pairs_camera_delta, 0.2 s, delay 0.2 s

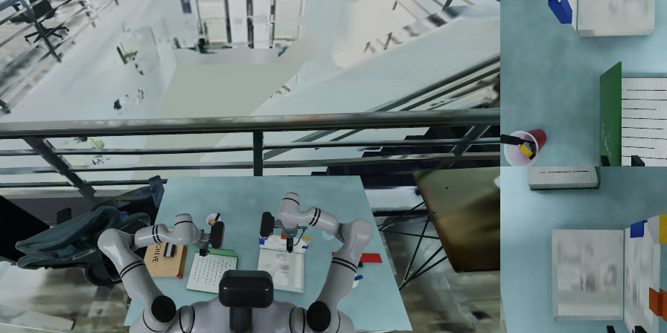R 166 327 992, 13 64 76, 14 -77 62, 27. L -183 348 1029, 8 49 87, -11 87 -48, 30. Camera 1233, -3 -62 -78

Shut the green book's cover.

R: position x=+61 y=+21 z=-10 rotation rx=-1.3 ry=+4.2 rz=-3.4 grip=+1 | L: position x=+6 y=+10 z=+17 rotation rx=+0.5 ry=-1.0 rz=+1.9 grip=-30
